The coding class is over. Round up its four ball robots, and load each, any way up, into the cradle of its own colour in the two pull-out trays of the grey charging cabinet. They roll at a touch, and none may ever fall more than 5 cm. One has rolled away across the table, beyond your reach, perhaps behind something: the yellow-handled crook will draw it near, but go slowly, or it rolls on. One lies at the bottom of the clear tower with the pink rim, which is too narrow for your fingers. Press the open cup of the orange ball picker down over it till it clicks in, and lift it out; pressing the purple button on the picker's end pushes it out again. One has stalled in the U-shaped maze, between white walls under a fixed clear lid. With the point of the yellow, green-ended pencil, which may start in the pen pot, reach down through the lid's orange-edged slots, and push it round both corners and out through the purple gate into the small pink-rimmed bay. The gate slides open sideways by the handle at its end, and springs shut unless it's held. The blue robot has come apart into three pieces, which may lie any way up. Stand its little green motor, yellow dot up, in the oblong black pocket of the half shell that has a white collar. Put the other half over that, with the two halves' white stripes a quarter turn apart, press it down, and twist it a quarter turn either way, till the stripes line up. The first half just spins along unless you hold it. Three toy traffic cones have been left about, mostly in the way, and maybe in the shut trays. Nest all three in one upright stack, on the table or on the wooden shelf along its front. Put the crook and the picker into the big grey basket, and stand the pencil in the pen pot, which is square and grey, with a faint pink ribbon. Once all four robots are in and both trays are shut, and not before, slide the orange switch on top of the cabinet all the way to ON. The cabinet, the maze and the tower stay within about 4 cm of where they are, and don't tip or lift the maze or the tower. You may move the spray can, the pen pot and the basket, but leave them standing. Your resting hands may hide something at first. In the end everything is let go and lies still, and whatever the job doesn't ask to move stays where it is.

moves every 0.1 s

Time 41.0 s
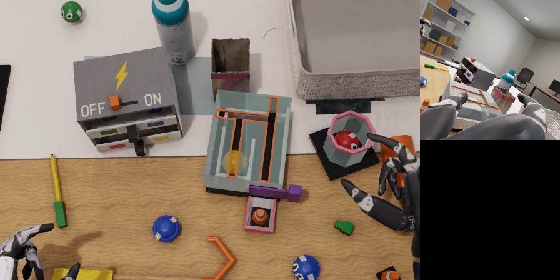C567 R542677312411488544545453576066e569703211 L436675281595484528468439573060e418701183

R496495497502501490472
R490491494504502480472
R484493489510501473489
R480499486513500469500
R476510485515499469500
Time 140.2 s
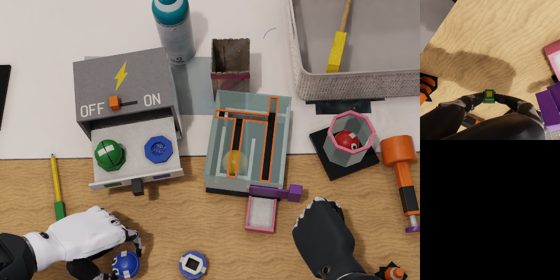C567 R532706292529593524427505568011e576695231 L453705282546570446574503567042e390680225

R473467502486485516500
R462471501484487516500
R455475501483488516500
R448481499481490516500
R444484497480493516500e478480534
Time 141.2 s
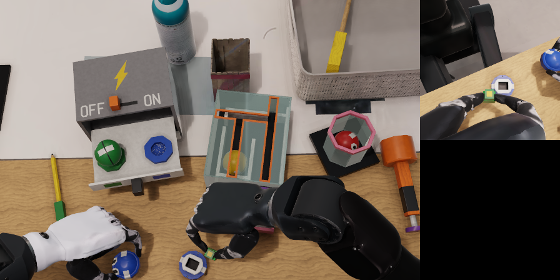C567 R486697284475582449409499542011e563680258 L453705282546570446574503567042e390680225

R471514494477500507500
R485514497486500503500
R492512498494500501500
R496507498e505493505
R497506499e508491506
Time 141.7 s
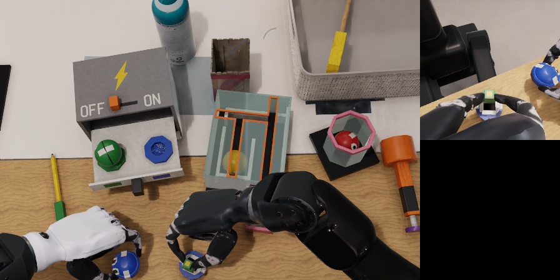C567 R478703281471570435409501541011e559679259 L453705282546570446574503567042e390680225

R502506502
R503502505
R501500503
R501499502
R501499502
R500499502
R500499502
R500499502
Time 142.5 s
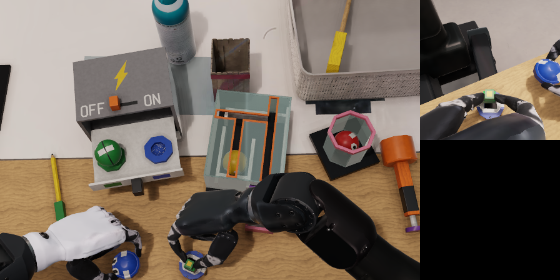C567 R479704282471571435409502542011e560678260 L453705282546570446574503567042e390680225

hold
hold
R500500500499500500505
hold
hold
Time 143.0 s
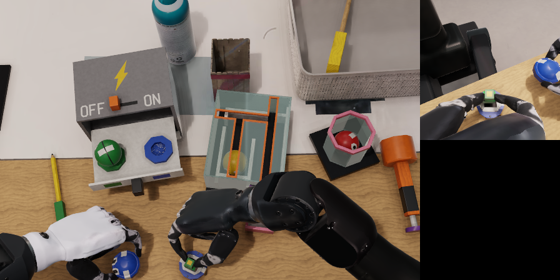C567 R479704282471570435409502542011e560678260 L453705282546570446574503567042e390680225

hold
hold
R500501501501500504500
R501502503501500509500
R502504502501500508500
R503508501500501504500
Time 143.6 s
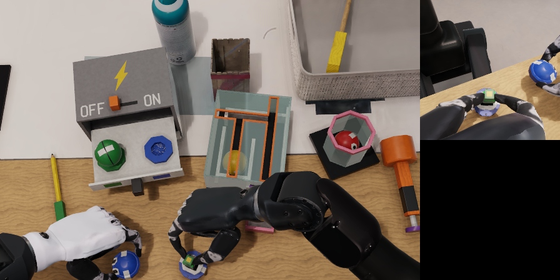C567 R479704283466569436409493541011e561679259 L453705282546570446574503567042e390680225

R501508499e505499500
R500508498500499500500e504497502
R502507499
R502504500
R502504500
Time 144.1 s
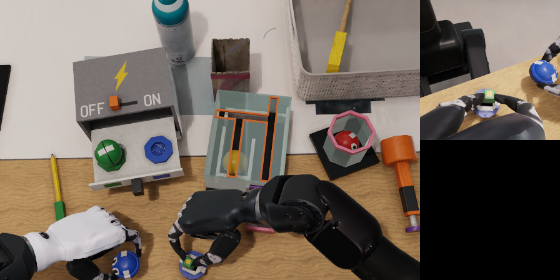C567 R478705283465568436409492541011e562679259 L453705282546570446574503567042e390680225

R502504500
R502503500
R502504499
R501503500
R501503500
R501502501
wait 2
R501495501
R501489501
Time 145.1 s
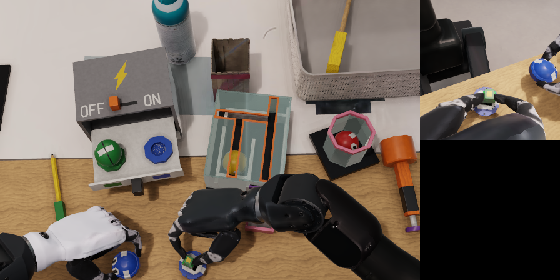C567 R479705283465569437409492541011e562679260 L453705282546570446574503567042e390680225

R501490500
R500493500
R498494500
R497494500
R497494499
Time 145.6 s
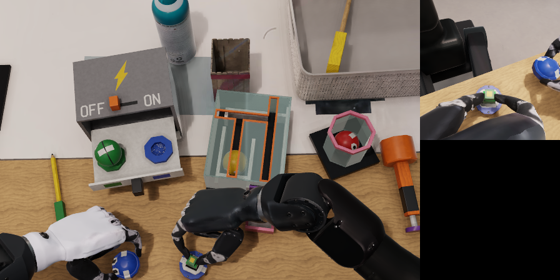C567 R480705283466569436409494541011e563678260 L453705282546570446574503567042e390680225

R497494499
R498495499
R498497500
R499498500
hold
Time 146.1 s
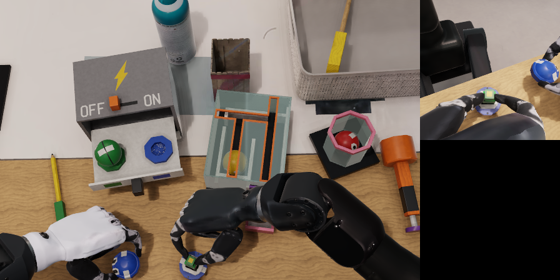C567 R479704283466569436409493541011e563678260 L453705282546570446574503567042e390680225

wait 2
R499502499501498500500
R499505498501496499500
R499507498501497499500
R500508498
R499505497
R500504498e502497502
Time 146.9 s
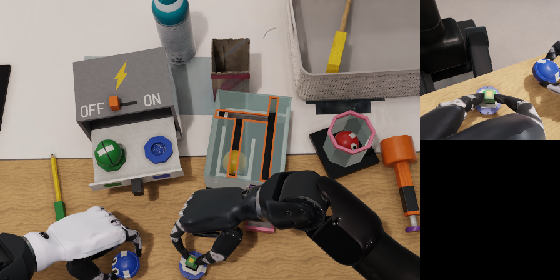C567 R479705283468570436408493539011e562678260 L453705282546570446574503567042e390680225

R500503499e502496503
R501503500
R501501502
hold
hold
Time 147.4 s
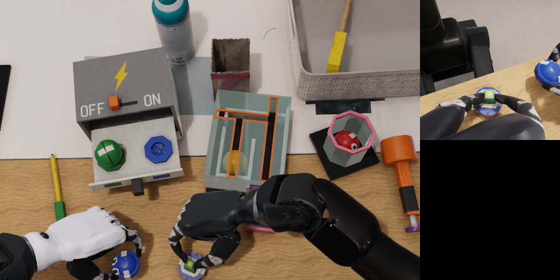C567 R479706282469570435408494538011e562677261 L453705282546570446574503567042e390680225

hold
hold
R500503500
R500506499
R500507499
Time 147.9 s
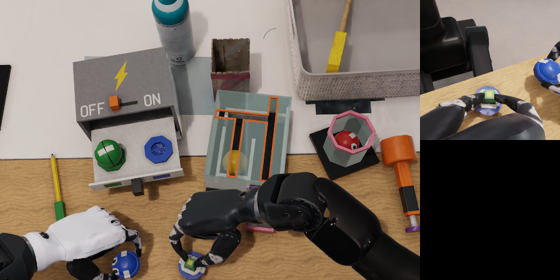C567 R479707283468570436408493538011e562677261 L453705282546570446574503567042e390680225

R500506499
R500503499
R500502499
R500502498
R499501498
R499501499e501497502
hold
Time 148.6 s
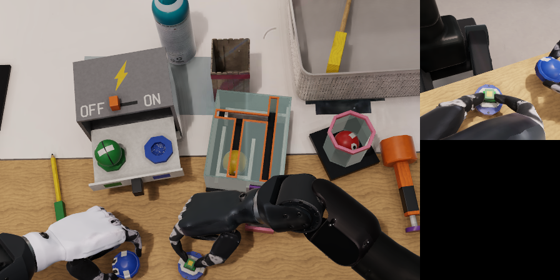C567 R479708282468570436408493538011e562677261 L453705282546570446574503567042e390680225

hold
hold
hold
hold
R500500500500500500522
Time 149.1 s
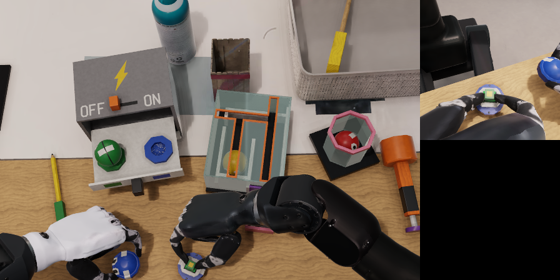C567 R479708282469570436408493538012e563677261 L453705282546570446574503567042e390680225

R500500500500500500522
R500500500500500500511
hold
hold
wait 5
R501487503502499501500 L500500500500501500490
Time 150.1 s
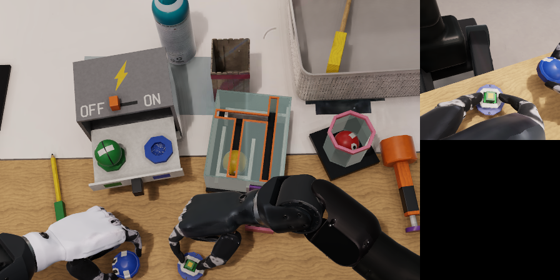C567 R479708282468570436408493538021e563676261 L453705282546570446574503567042e390680225

R502473506504498502500
R502479505513495503531
R502492504519492505531
R503500499524489507517
R504503498526487508505e527462517
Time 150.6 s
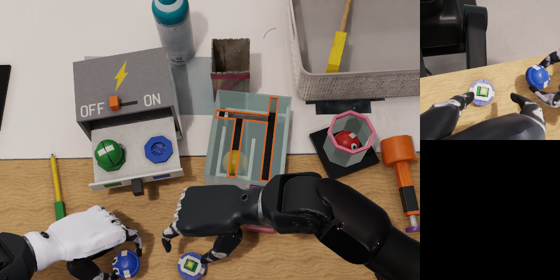C567 R478702283466582453406474523049e568672263 L453705282546571446575503567042e390680225

R508506497530485506500e528454520
R513504503534485505500
R509502500533486508500 Le496495500
R507506495531485508500 Le495494500
R506507492529485509500e512495498
